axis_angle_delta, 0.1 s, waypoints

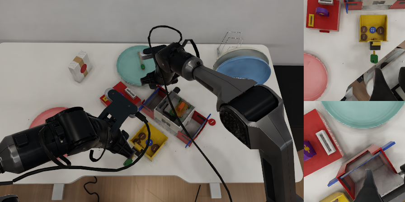R 423 -45 135, 20 7 -98, 29 -96 -1, 44. L 190 72 271, 26 -20 -94, -62 -78 -1, 26. Camera -2 1 854, 44 -2 -90, -1 -100 2

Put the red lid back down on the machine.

right position: -0.3 4.9 -1.1; rotation: 0.03 -0.10 0.99 13.6; gripper: 4.3
left position: -0.1 0.0 -0.1; rotation: 0.19 -0.77 0.61 0.3; gripper: 2.6
